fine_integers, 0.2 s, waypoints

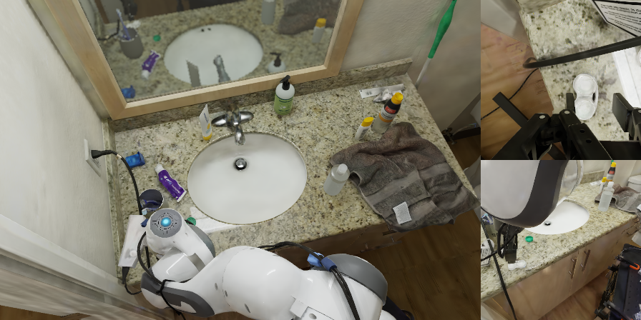R 543 183 62, 15 15 -98, 69 -72 0, 44. Camera 201 171 1172, 35 -29 -89, -65 -76 0
54298,18343,6207,-28261,-11389,-2984,4370

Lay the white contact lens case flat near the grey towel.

54108,18330,6235,-28226,-11442,-3109,4441
